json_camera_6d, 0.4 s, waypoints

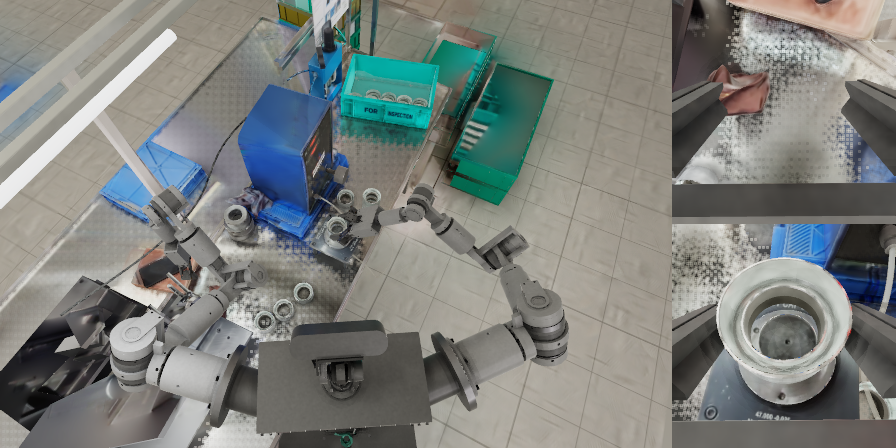R 2 13 1386, -64 13 75, 33 -84 43, 70. L -479 143 1351, 3 48 87, -5 -87 49, 74. Camera 1390, -2 -46 -89
{"right": {"position": [0.002, 0.013, 1.386], "rotation": [-0.689, -0.528, -0.496, 0.334, -0.839, 0.430], "gripper": 0.070}, "left": {"position": [-0.479, 0.143, 1.351], "rotation": [-0.998, 0.059, 0.007, -0.048, -0.873, 0.485], "gripper": 0.074}}

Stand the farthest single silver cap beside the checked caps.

{"right": {"position": [-0.062, 0.047, 1.354], "rotation": [-0.685, -0.534, -0.495, 0.345, -0.837, 0.425], "gripper": 0.064}, "left": {"position": [-0.479, 0.142, 1.351], "rotation": [-0.998, 0.059, 0.007, -0.048, -0.873, 0.485], "gripper": 0.074}}
